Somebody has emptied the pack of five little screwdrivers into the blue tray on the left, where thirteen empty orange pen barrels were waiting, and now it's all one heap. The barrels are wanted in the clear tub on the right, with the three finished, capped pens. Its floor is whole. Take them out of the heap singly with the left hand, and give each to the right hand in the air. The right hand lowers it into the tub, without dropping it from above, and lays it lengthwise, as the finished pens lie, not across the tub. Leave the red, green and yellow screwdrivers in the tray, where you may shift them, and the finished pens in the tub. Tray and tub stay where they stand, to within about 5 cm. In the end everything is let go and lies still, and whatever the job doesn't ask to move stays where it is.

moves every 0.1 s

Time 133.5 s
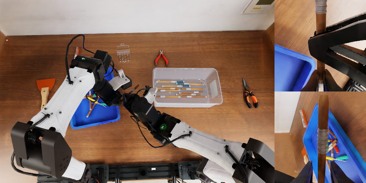C569 R489659307445549568543586472015 L481659297537591480558461428007

R500499500500501501478
R501499501500501501493
R501500501500501500494
R500500500500501500494
L500501500500500500518
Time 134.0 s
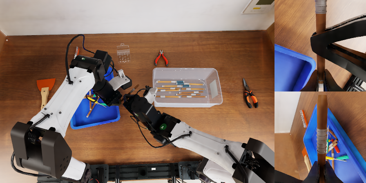C569 R489659307445549568542586472007 L481659297537591481558461428009

L500501500500500500518
R502500502 L499500500500500500513
hold
hold
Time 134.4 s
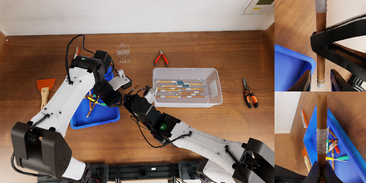C569 R489658308446549568542586472007 L481659297537591481558461428024

hold
L497493502503499500500
L494486504505497499500
R504501501498501500494 L486482508508493500500
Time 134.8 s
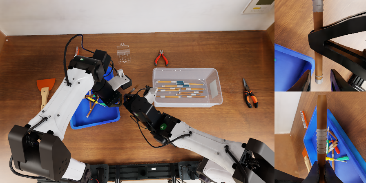C569 R489658308446549568542586472007 L481657297538591484558463427024

R507501502496503500494 L480482511508489501500
R517502504490507499494 L472493515505483505500
R526500507486510500494 L469505517501479507500
R531495510484513502494 L467514516498477509500
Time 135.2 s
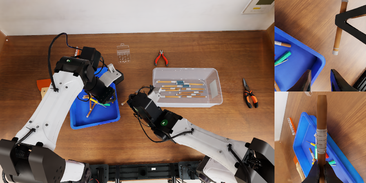C569 R494662308454559566545580460007 L475654301537593495567470432024

R530489509484514504494 L465516515497475510500
R529488509484514505494 L464516516496475510500
R528490508483514505494 L464517516496474510500
R529492508483514505494 L463519516496474510500
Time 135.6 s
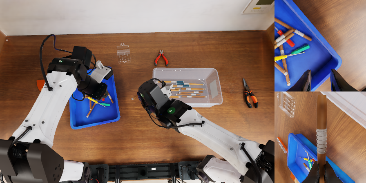C569 R507663311467573560538568438007 L465657307530595503583476450024

R528492507483514505494 L463521515495474510500
R528496507482514504494 L463523515494473511505
R527499507481513504494 L463525514493473511505
R527503506480513503494 L462526514493473510500
